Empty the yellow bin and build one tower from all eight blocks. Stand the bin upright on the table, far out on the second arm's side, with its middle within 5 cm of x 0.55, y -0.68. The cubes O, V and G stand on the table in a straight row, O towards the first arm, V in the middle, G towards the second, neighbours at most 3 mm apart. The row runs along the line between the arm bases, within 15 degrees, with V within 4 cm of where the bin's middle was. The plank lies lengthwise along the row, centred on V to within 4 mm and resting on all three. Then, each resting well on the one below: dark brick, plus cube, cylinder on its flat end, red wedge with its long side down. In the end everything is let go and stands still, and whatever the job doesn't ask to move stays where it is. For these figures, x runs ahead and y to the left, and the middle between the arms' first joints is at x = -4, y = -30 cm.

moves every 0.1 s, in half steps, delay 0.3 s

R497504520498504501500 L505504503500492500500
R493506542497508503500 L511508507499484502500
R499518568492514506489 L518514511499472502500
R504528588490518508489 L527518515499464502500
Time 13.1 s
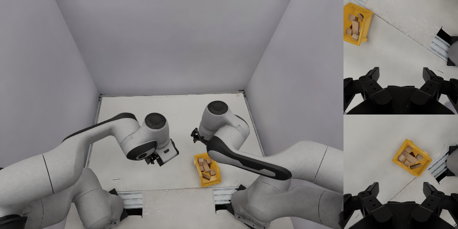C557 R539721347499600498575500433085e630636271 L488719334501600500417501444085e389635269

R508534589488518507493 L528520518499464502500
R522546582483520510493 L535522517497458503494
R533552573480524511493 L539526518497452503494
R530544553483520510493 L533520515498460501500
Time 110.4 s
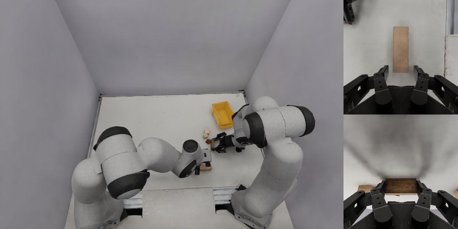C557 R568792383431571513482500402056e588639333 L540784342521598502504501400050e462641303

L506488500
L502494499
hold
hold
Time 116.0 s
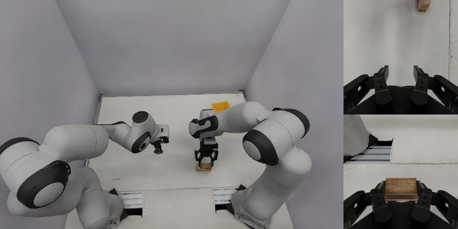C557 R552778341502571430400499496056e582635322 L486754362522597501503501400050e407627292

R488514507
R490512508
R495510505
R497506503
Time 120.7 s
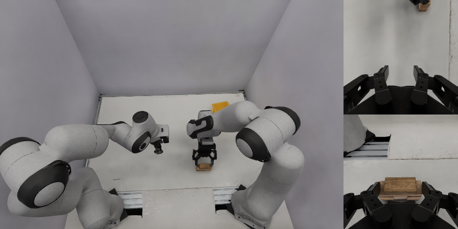C557 R550782343502571429400500497080e578638325 L486754362522598501504500400050e408627292

R502494499
R502494499
R502494499
R502494499
R501478511
R500464523
R502446540
R504434555
R513442576503500497500
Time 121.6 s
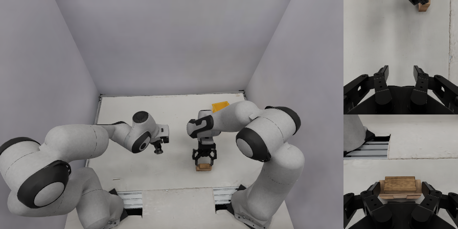C557 R550781343502571430400500498080e578638325 L487754362522598501504500400050e408627292

R520454588506502493500
R523470576506502491500
R527484579506504491491
R526494581507504489491
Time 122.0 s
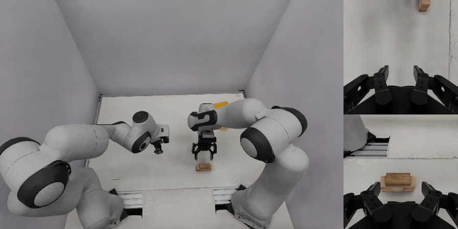C557 R549774351499572430400497498080e581637324 L487754362522598501504500400050e408627292

R529500588507504489494
R529508596507504489494
R530514601507504489494
R530520601507504489500
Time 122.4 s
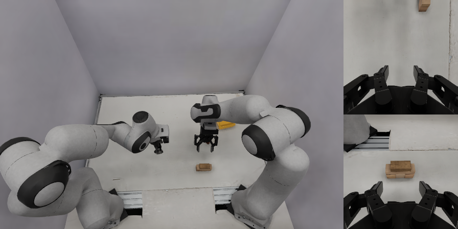C557 R551770363496575434400496501070e583637325 L487754362522598501504500400050e408627292

R531524603507504489495
R531526603509502490495
R529526603508502492500
R528530605508500492494
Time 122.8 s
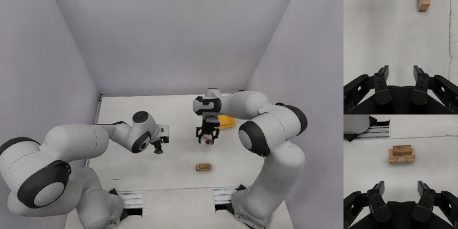C557 R554770376494579439400497506063e582639329 L487754362522598501504500400050e408627292

R528534607508502492494
R528536605508502492500
R524540597508502492495
R520540584508500494495
